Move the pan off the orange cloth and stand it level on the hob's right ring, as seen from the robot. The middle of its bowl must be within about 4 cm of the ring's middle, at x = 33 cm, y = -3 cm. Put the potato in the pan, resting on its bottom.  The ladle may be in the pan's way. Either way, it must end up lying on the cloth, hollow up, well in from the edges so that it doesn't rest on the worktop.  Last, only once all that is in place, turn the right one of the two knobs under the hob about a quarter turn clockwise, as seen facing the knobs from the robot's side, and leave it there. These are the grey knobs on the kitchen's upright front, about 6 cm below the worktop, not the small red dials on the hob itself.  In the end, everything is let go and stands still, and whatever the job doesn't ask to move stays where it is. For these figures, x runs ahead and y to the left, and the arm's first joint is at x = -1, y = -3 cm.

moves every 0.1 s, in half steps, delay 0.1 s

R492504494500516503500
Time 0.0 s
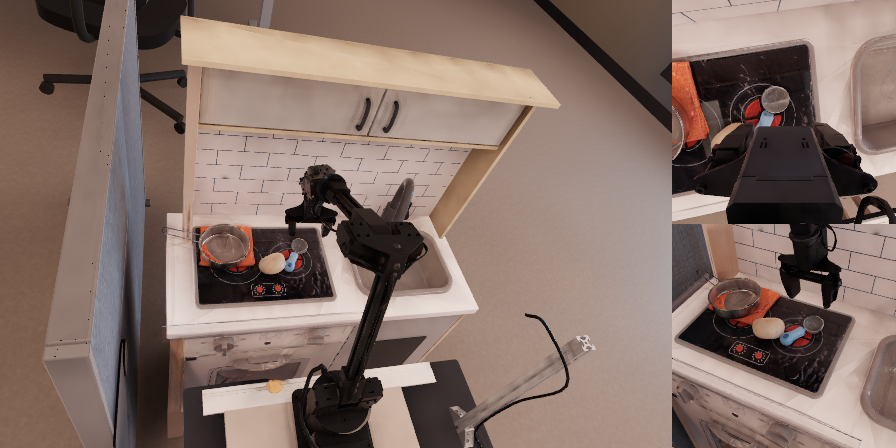C546 R537664398511599511401512490056

R488502490502534504500
R482506485501548506500
R474508478499556507500
R470510473498558509500
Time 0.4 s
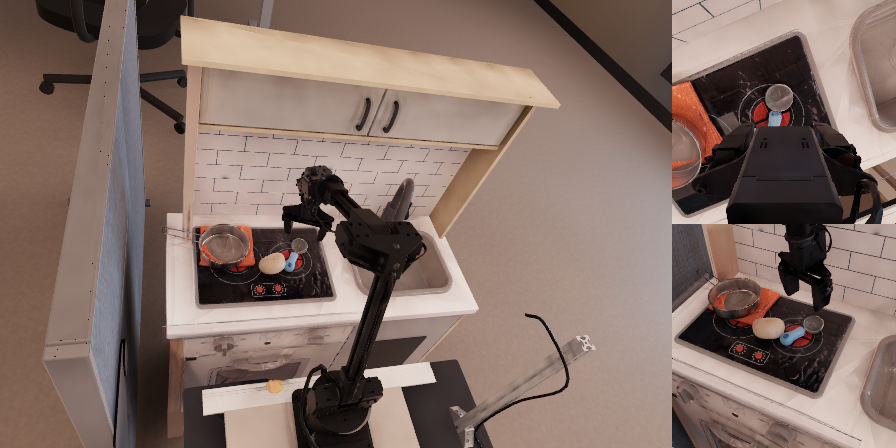C546 R535665396510599509402508520056

R470512473498558509500
R473510473498558509500
R472510477498558509500
R474510478501558508500
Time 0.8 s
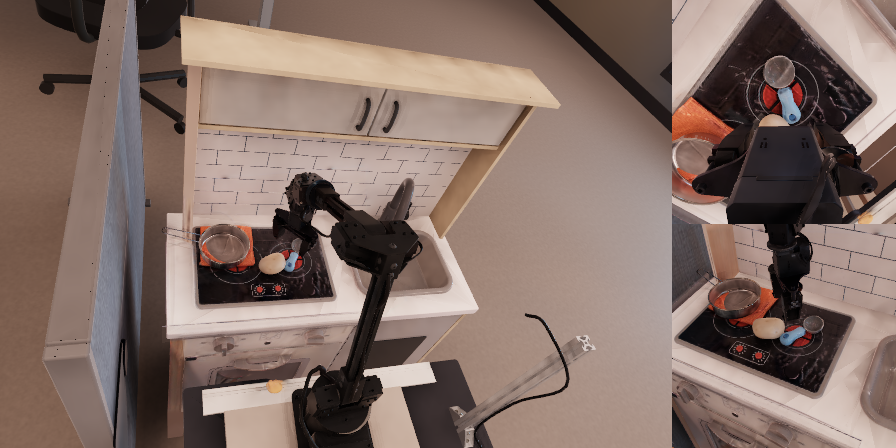C546 R529669389506600502421504561056

R476510482501558508500
R480516486501538506500
R484520492503518503500
R491512495504506501500
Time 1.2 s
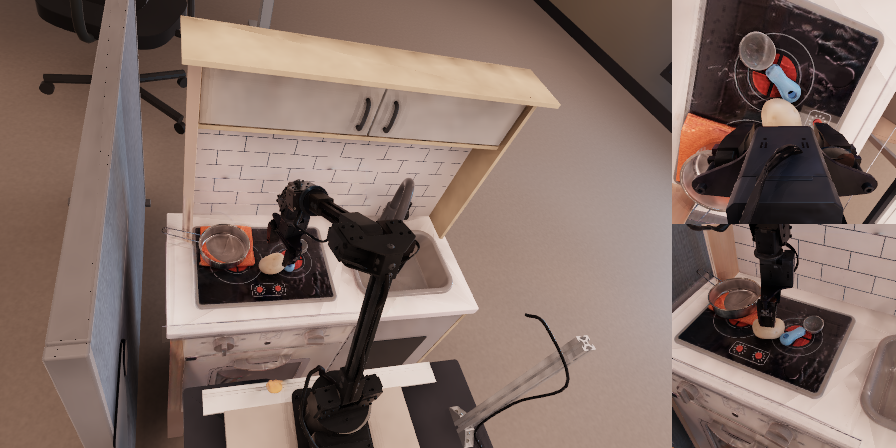C546 R524672385502600499446502584056

R496502499
hold
hold
hold
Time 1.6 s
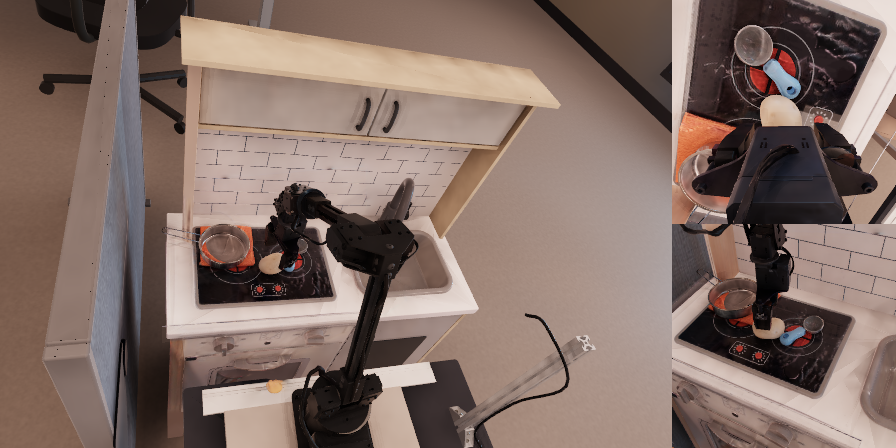C546 R523673384501600500447501585056

hold
hold
hold
R500518500
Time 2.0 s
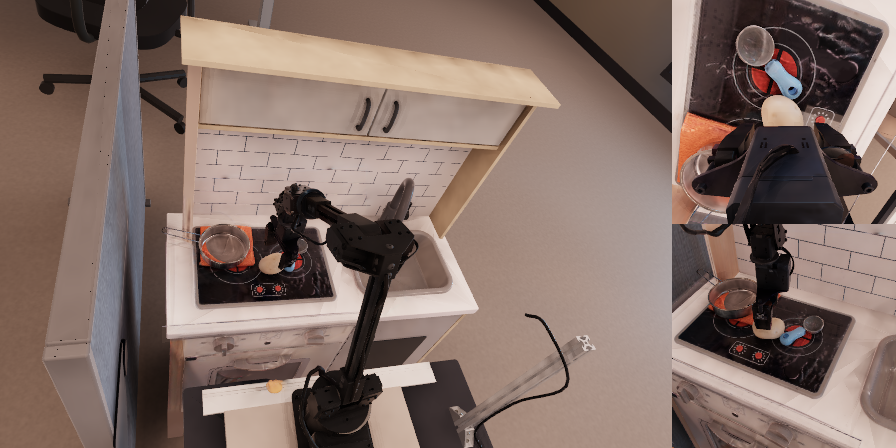C546 R523673385501600500447500585056

R498536499500502500500
R500544497
R501548496
R503540497
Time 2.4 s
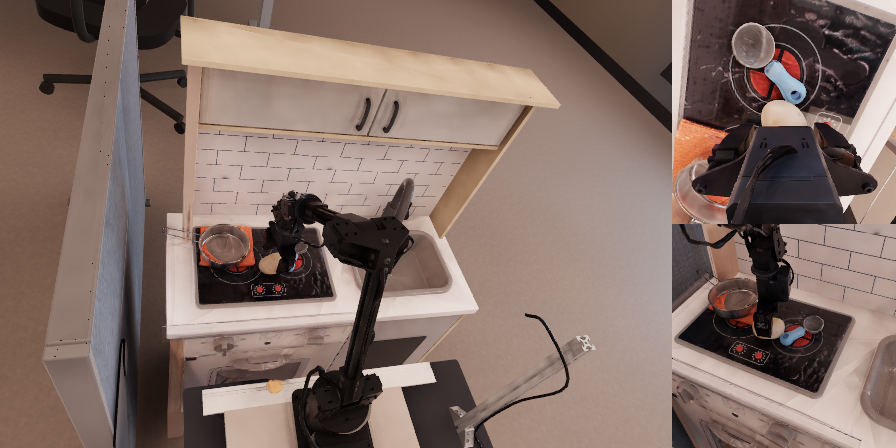C546 R523678385501600502448499586056

R501534498
R501522498497502500460
R501510498497502500460
R501502498498502499460
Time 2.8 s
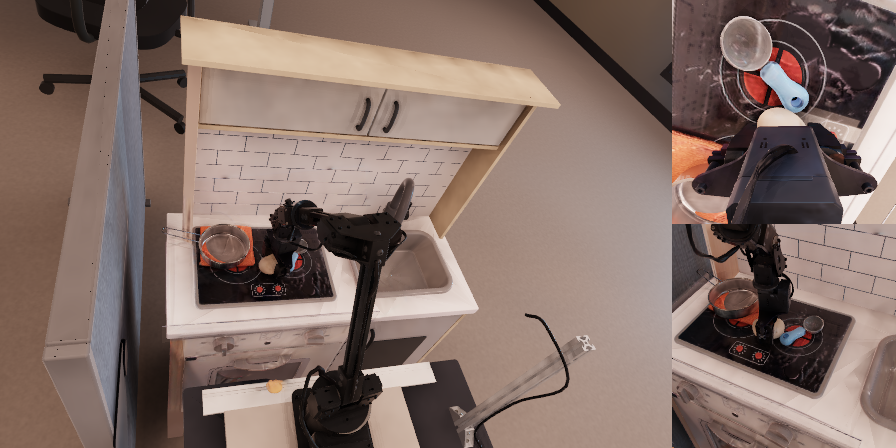C546 R523683385501600501448499586044

R501504498498500499460
R500502500500500500460
hold
R501486498
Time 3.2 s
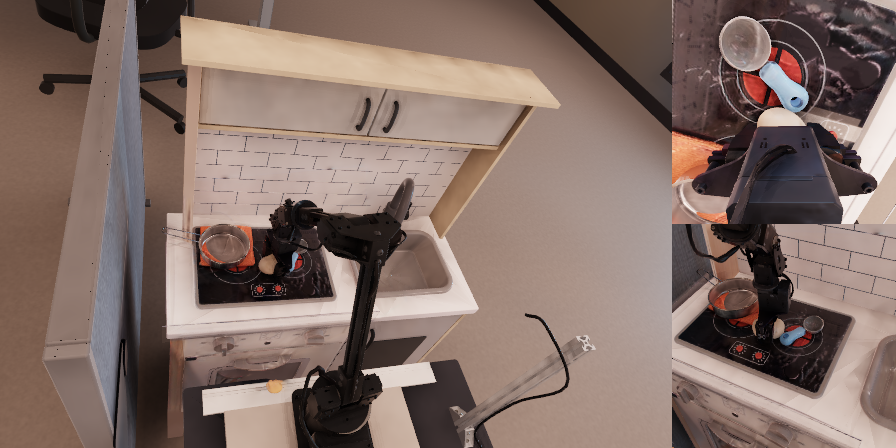C546 R523683385501600501449499586043

R501470498
R500448500
R500430503
R498434506
R499448507
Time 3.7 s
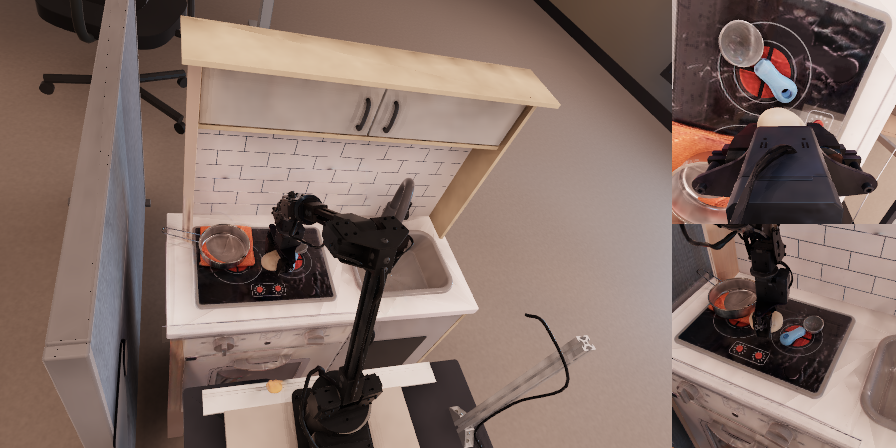C546 R524675384502600499449502586043

R500470503
R499484502
R499490502
R499492502
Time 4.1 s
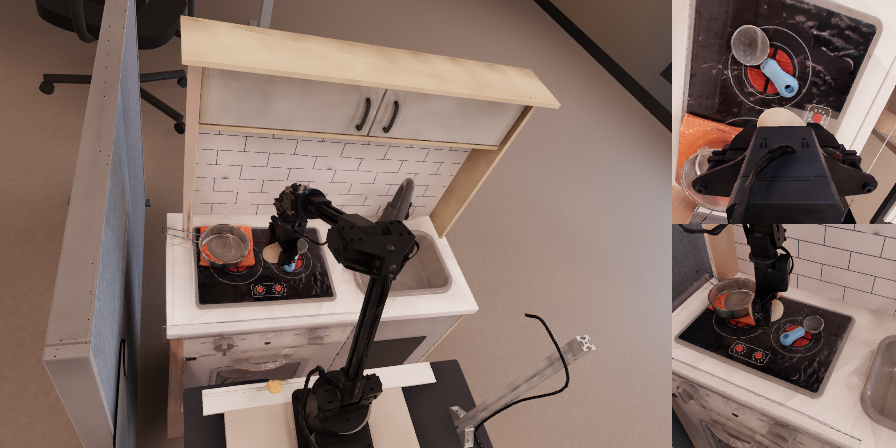C546 R523672384501600499449501586043

R499492502
R499494502
hold
hold
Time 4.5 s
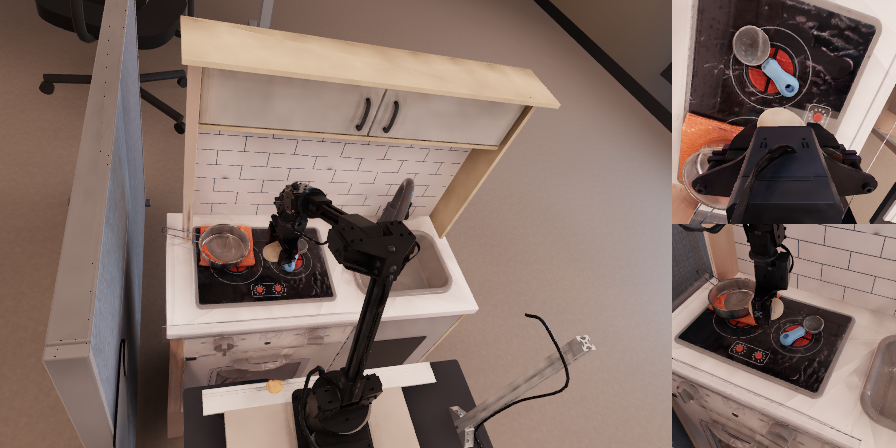C546 R523671384501600500449501586043

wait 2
R481500505500482500490
R460502508498466499490
R434504513500450500490
R422512513498440499490
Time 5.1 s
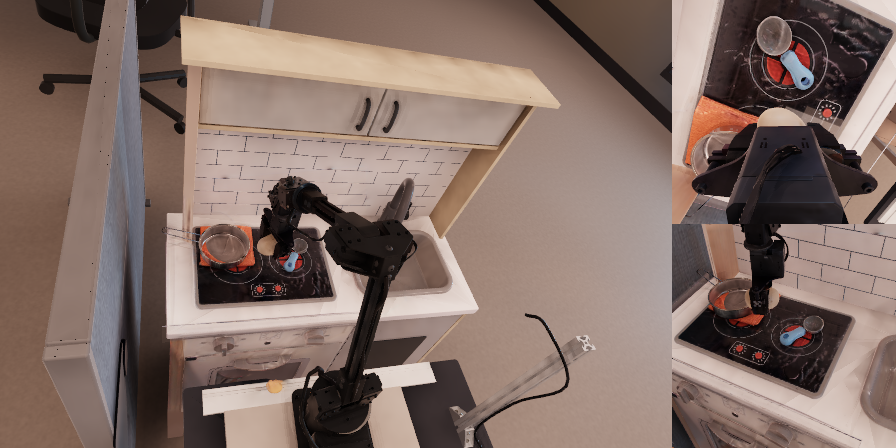C546 R517669387500600502434498575043

R417512512497438497490
R416512511497438497490
R427522510498444499490
R440532507498452499490
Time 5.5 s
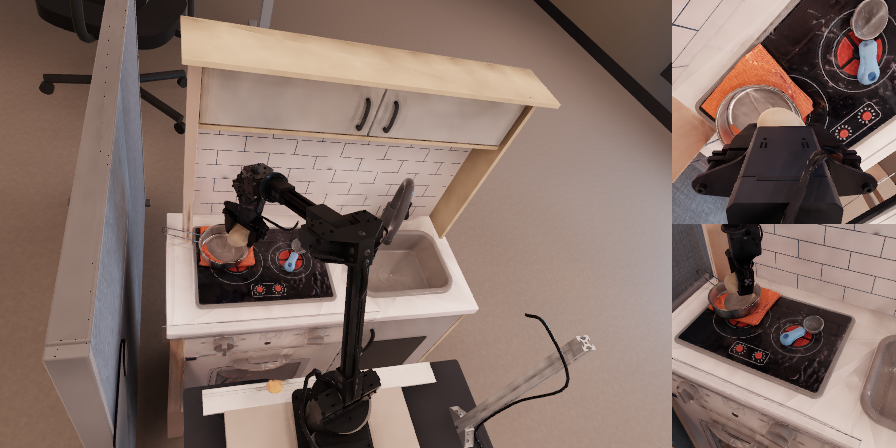C546 R503669390500600502411499545043

R466548503497472497490
R484562500497492497490
R494558498
R498548499
